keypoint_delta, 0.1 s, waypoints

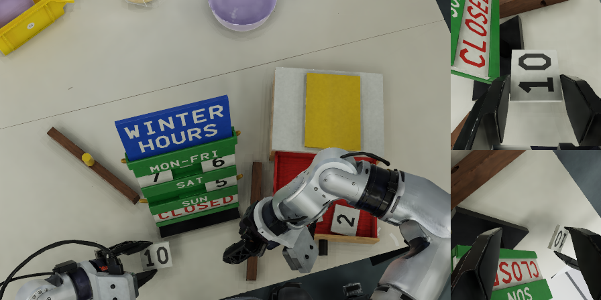R 17 843 126, -50 84 -22, -43 -46 -78, 57. L -123 874 106, 77 51 37, 11 47 -87, 42. Camera 939, 0 95 31, 100 0 0

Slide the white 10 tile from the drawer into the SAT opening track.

R500500500503503504498499497 L472487493491450583499480503
